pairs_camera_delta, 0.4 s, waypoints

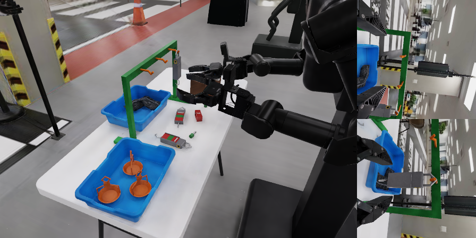R 47 -225 1220, -97 4 25, 19 -55 81, 72. L 9 -138 935, -84 -38 39, 54 -57 61, 104. Camera 721, 0 -83 -57

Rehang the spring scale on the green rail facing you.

R: position x=-48 y=+1 z=+16 rotation rx=+0.2 ry=+0.4 rz=-0.4 grip=-1
